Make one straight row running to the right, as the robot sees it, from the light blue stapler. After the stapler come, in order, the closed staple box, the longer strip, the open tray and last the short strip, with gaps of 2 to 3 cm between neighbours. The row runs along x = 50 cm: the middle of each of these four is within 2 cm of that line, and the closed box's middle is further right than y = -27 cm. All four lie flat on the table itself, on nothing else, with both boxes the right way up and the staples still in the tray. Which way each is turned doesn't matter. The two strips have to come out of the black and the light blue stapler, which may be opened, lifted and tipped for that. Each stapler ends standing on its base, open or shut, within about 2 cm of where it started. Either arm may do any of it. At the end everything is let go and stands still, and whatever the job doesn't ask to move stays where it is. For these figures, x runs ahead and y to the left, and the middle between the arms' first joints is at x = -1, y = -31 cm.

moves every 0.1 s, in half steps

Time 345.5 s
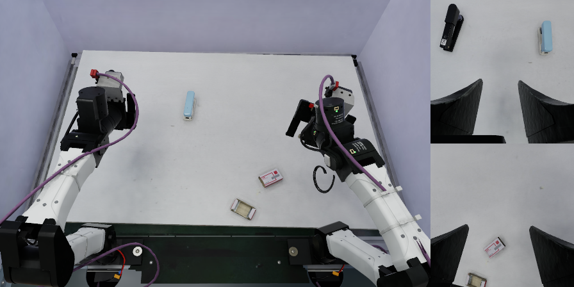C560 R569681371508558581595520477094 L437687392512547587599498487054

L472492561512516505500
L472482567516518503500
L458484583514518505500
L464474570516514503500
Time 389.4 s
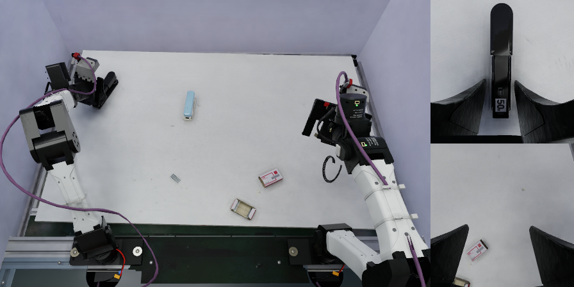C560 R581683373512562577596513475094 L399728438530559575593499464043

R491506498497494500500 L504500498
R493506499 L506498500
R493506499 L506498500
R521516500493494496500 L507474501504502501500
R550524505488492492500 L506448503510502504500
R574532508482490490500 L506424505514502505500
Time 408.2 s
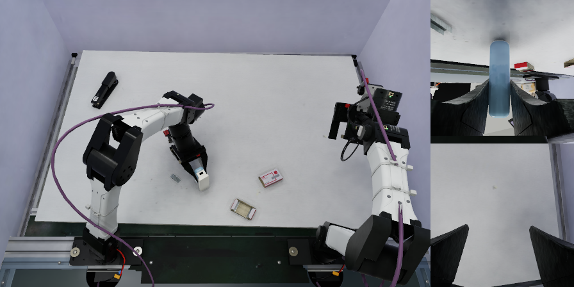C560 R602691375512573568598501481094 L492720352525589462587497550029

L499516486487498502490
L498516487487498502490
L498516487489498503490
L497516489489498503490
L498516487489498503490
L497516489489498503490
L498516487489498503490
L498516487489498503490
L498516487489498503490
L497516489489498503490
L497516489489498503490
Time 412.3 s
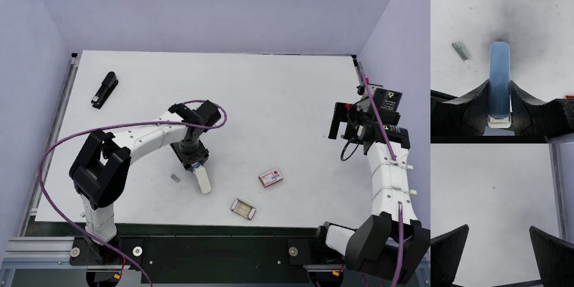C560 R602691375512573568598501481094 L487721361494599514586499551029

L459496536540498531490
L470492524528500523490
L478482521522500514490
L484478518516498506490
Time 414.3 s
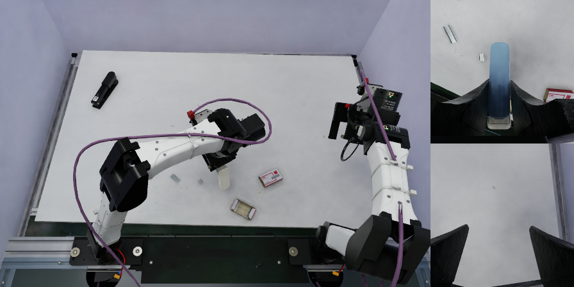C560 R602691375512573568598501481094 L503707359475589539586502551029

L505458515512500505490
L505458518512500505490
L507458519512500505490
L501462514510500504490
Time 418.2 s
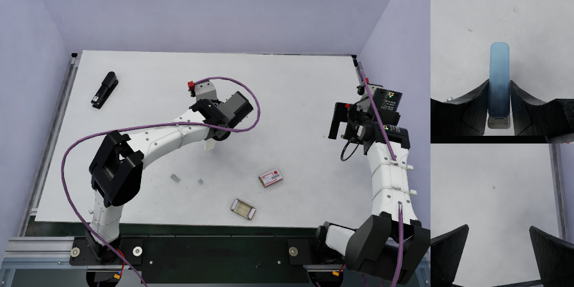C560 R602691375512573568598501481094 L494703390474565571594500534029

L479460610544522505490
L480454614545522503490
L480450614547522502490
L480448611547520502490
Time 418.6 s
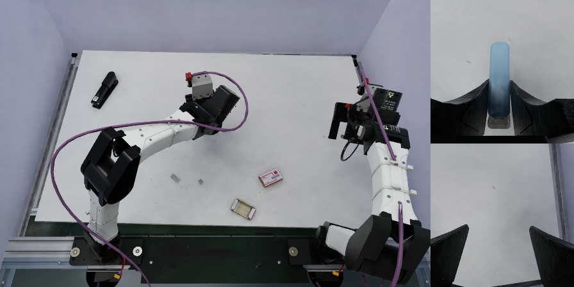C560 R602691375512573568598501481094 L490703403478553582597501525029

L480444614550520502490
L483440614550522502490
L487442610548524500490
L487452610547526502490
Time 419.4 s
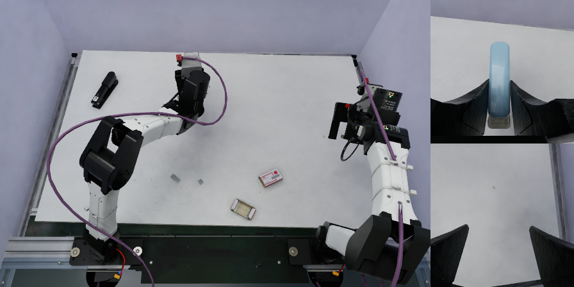C560 R602691375512573568598501481094 L482698430487525596599502513029

L505494548527520500490
L505498542525518499490
L503506535521516500490
L500506530518516500490
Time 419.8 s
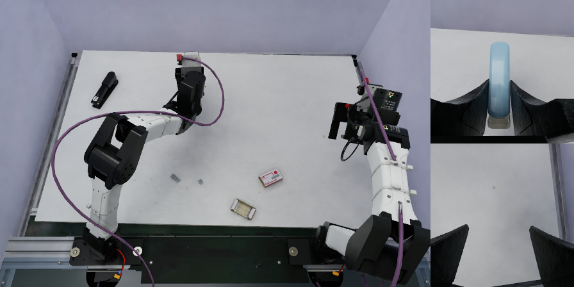C560 R602691375512573568598501481094 L482699434491519598600503509028

L500502527517514499490
L500498524518514498490
L498500526518512498490
L500500524515512498490
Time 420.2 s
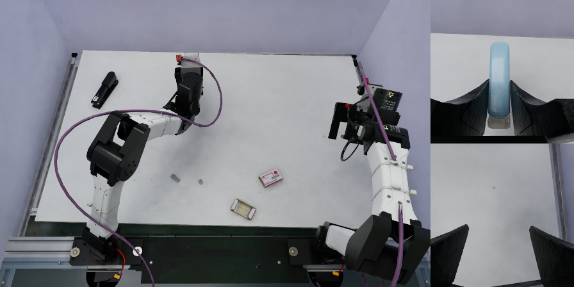C560 R602691375512573568598501481094 L482701437493515599600503507028

L501498517513512498490
L502494513513510498490
L502488510514510496490
L502486510514510496490
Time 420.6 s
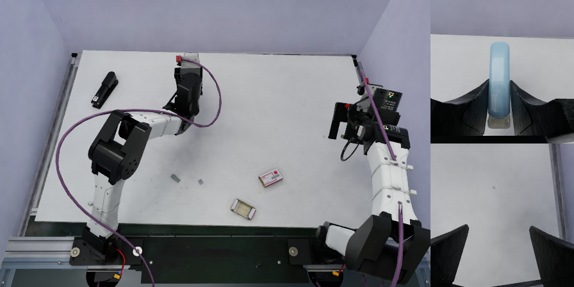C560 R602691375512573568598501481094 L481701438493514599600503506028

L503490508511510497490
L502494507510508498490
L500496506510508498490
L499494507510508498490
L502496507510508498490
L502496507510508498490
L502496507510508498490
L502494507510510498490
L502494507510510498490
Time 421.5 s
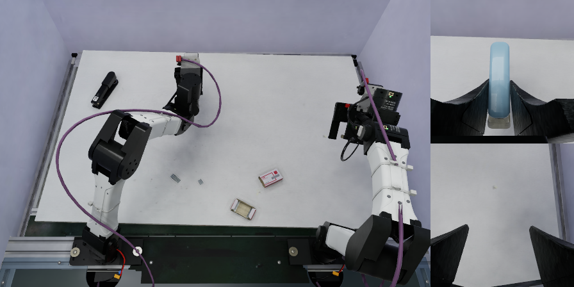C560 R602691375512573568598501481094 L481701438494514599600503506028

L500494506508508497490
L500492506508506497490
L500492506508506497490
L500492506508506497490
L500492506508506497490
L500492506508504497490
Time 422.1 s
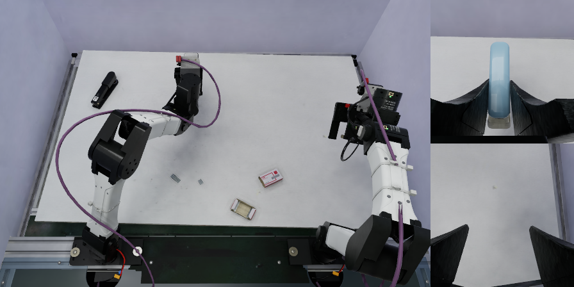C560 R602691375512573568598501481094 L482701438495514599600503504029

L500492506508504497490
L500492506508504497490
L500492506508504497490
L500490506508504497490
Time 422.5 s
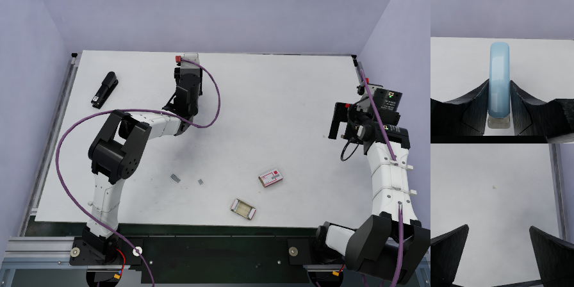C560 R602691375512573568598501481094 L482701438496513599600503504029

L499492504508504497490
L499492504507504498490
L500514494501504499490
L501536484496502496490
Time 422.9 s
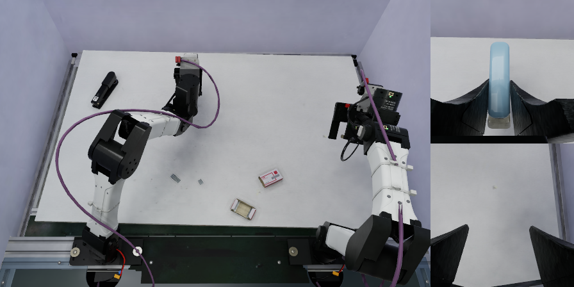C560 R602691375512573568598501481094 L481703438496514599600503504029

L501554466484502497490
L505560453477502496490
L510564447471504493490
L514556448471504493490
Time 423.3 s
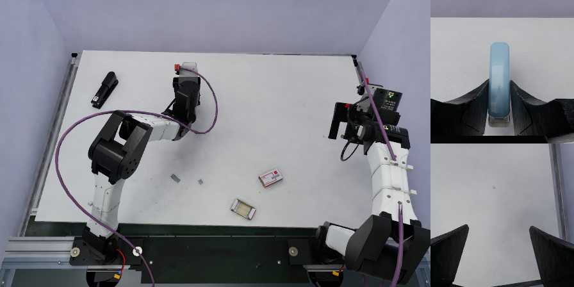C560 R602691375512573568598501481094 L479713433495525597600505504029

L512540457477504493490
L514528464480504493490
L513516471484502491490
L514512475487502491490
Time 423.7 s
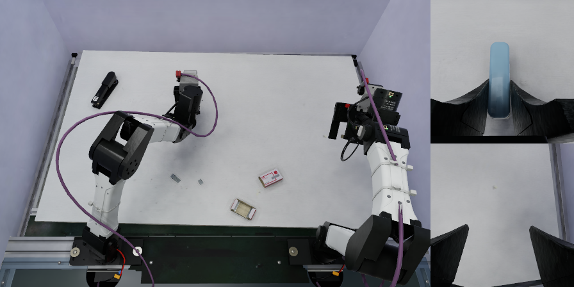C560 R602691375512573568598501481094 L479722428494537593600506504029

L514504478490502491490
L515500484492504490490
L515498486494504492490
L516496488497504492490
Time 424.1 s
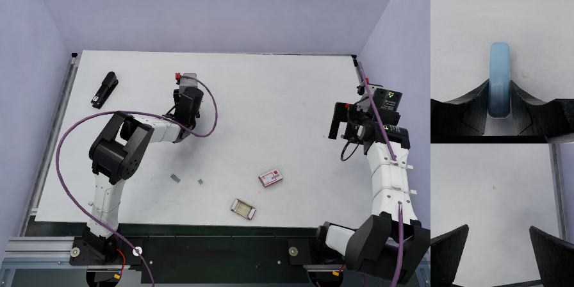C560 R602691375512573568598501481094 L479725426494543590600505504029

L518496489497504492490
L517498491495504493490
L517502491494504492490
L515498492495502493490
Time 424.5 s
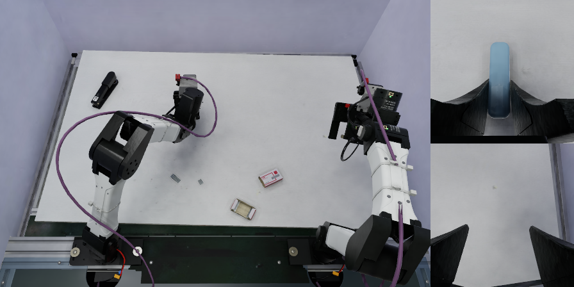C560 R602691375512573568598501481094 L479727425495545589600505504029

L517494493498504493490
L518494495498504493490
L515494495498504496490
L518494495498504496490
L518494495498504496490
L515494495498504496490
L515494495498504496490
L515494495498504496490
L515494495498504496490
L515494495498504496490
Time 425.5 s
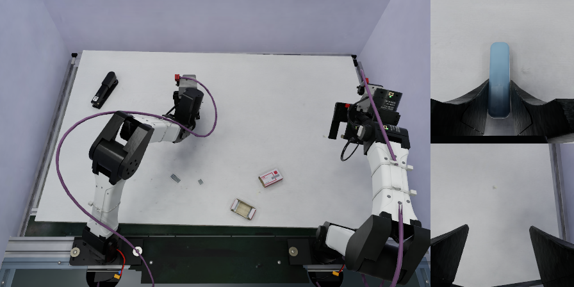C560 R602691375512573568598501481094 L479727425494546589600504504029

L514494496498504496490
L514492496
L513492498
L513492498
L513492498
L513490498
L513492498
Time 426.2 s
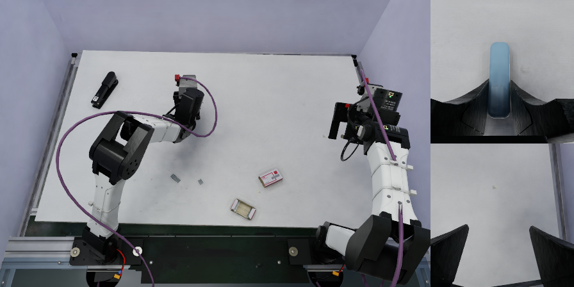C560 R602691375512573568598501481094 L479727425495546589600503504029

L510492498
L508492500
L506492500
L507492501
L501494499
L497496494500500500490
L497496494500500500520
L497496494500500500520
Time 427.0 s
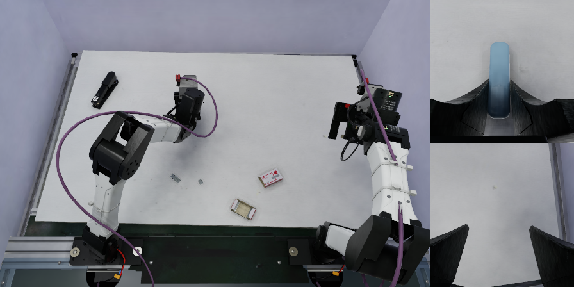C560 R602691375512573568598501481094 L480728424495547588600503504037

L497496494500500500519
L496492499
L493490502
L494488503
L496490502
L499452504511500494500
L500414506518500489500
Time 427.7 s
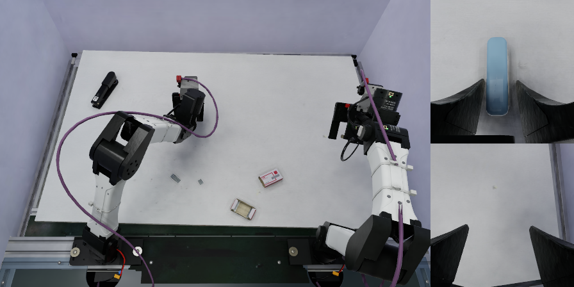C560 R602691375512573568598501481094 L480727423496548588600503502048

L502378510525500487500
L505356512530498484500
L526390489521510489535
L545434465511520497535
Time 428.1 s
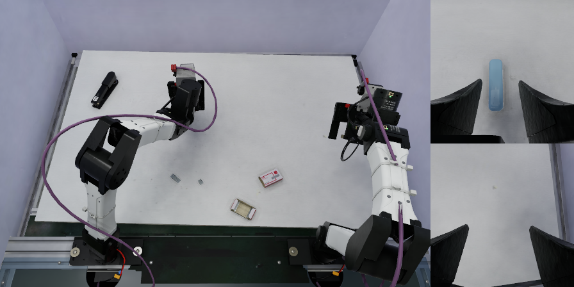C560 R602691375512573568598501481094 L482709424501538593600495501069

L545474459501520501526
L554502446496526507500
L551508444493528510500
L549508442492530512500
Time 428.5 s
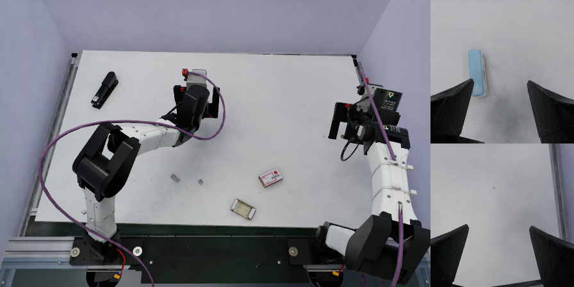C560 R602691375512573568598501481094 L492709415513540591599496488082

L552502439495532512500
L558496439495534512500
L554500441495532512500
L558504436495534512500
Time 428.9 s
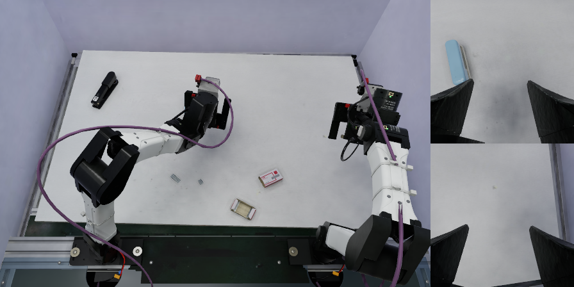C560 R602691375512573568598501481094 L502709406526545586596499472082

L558506436495534512500
L552506439495532512500
L553506438495534512500
L558504436495534512500
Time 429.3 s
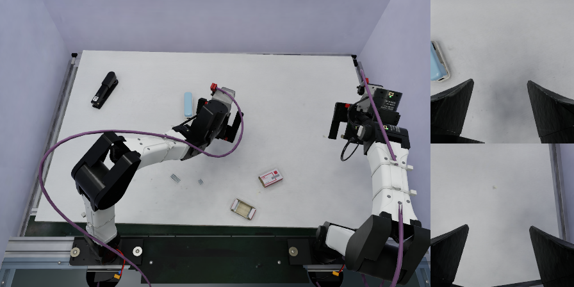C560 R602691375512573568598501481094 L511711396537550578590501457082

L555500442495534512500
L559496440495534509500
L564490444496536507500
L567482450497534506500
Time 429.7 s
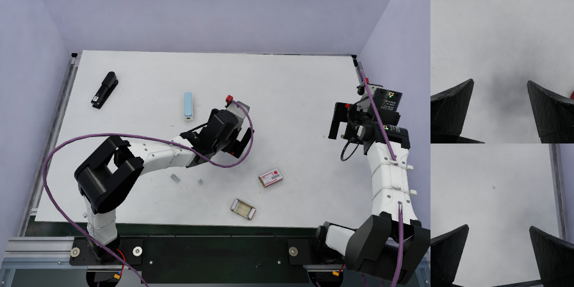C560 R602691375512573568598501481094 L519715385546558567581503442082

L573476452499534504500
L577480451499536504500
L571488451497534506500
L571500448496534507500
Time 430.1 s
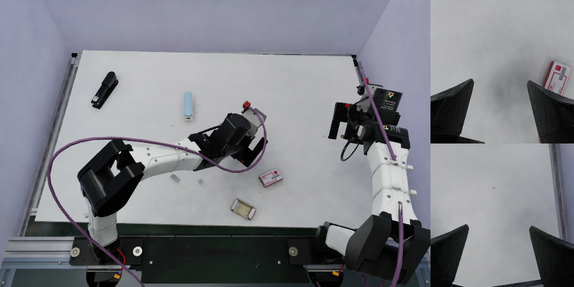C560 R602691375512573568598501481094 L529711376555560558571502430082

L571510448496534510500
L568518451495534512500
L568524448494534513500
L564522450493534510500
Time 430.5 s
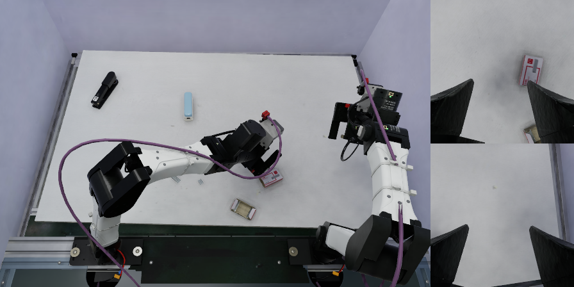C560 R602691375512573568598501481094 L539712366561564546559502419082

L559518456495530509500
L549516466496526507500
L540522477498520509500
L532526486498516509500
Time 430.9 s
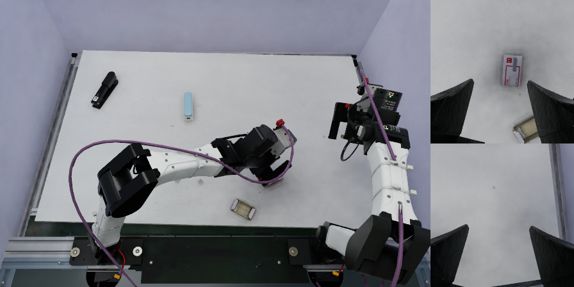C560 R602691375512573568598501481094 L545713359564568536549501413082

L526530489498514509500
L522530493499512507500
L521526497500510506500
L523524499502510504500
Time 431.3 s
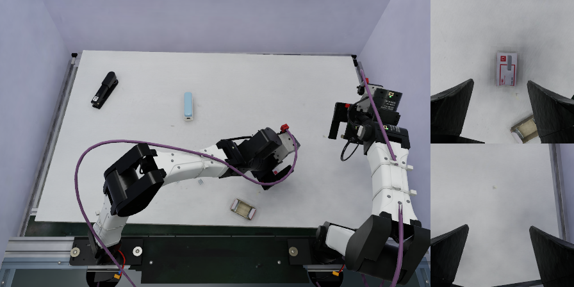C560 R602691375512573568598501481094 L546717357562571532546500411082

L525520499500510503500
L525520499500510503500
L523518502500508503500
L519514503501506501500
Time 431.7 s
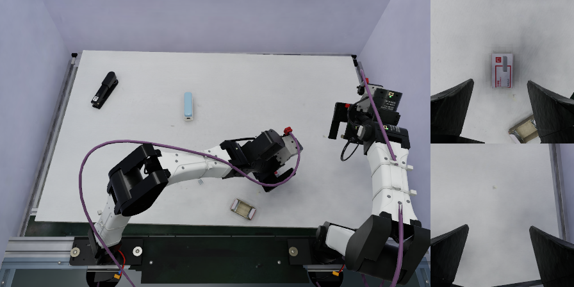C560 R602691375512573568598501481094 L548718356562573530544500410082

L516512506503506500500
L515510508503506500500
L516508509503504500500
L516508509
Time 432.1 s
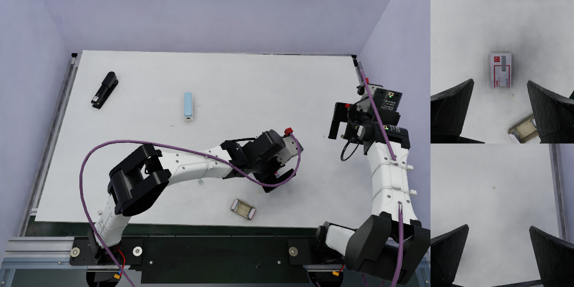C560 R602691375512573568598501481094 L548719355562573529543499410082

L515508511
L515508511
L515510511
L515510511
L515510511
L515510511
L515510511
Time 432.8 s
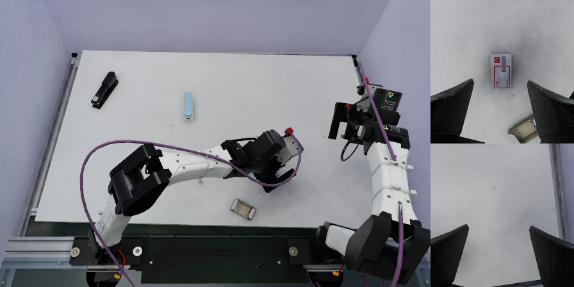C560 R602691375512573568598501481094 L548719356562573529543500410082

L513508509
L510502507
L509494505
L510490504504502496500
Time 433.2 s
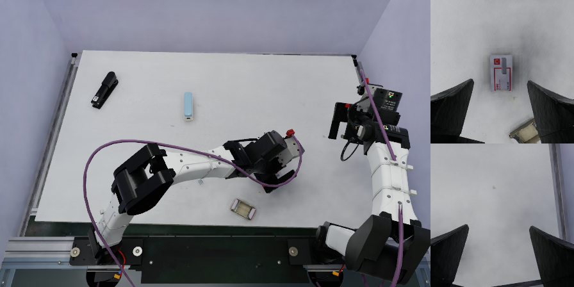C560 R602691375512573568598501481094 L549721356561574528542500409082

L507490504
L507492504
L507490504
L507490504
L507490504
L507490504
L507490504
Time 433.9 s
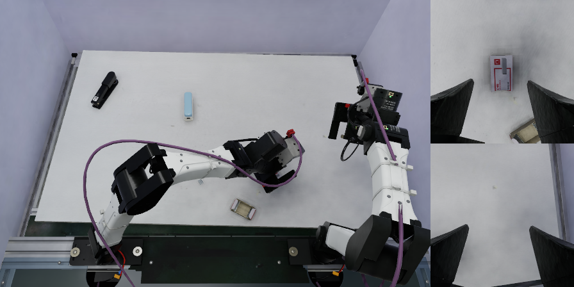C560 R602691375512573568598501481094 L549721356561574529541501409082

L507492504
L504492504
L503494503
L501496501
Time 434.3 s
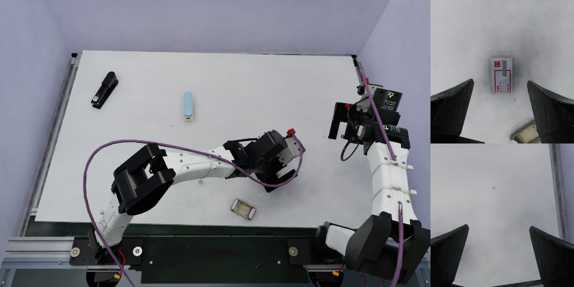C560 R602691375512573568598501481094 L550720356562573529541501409082

L501496501
hold
L506514500499498501500
L510528501497498506500
L513536501496496507500
L510536501496496507500
L500534497496496507500
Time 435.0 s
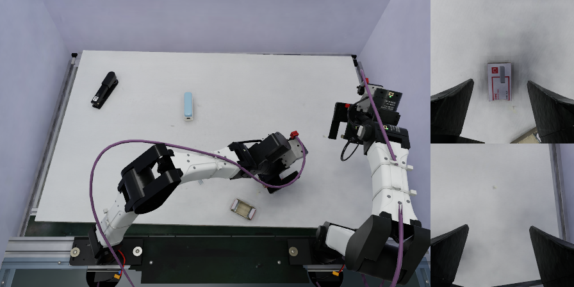C560 R602691375512573568598501481094 L552724357561574528541501409082

L494528497496496507500
L493524499496496507500
L493526499496496507500
L490528499496496507500
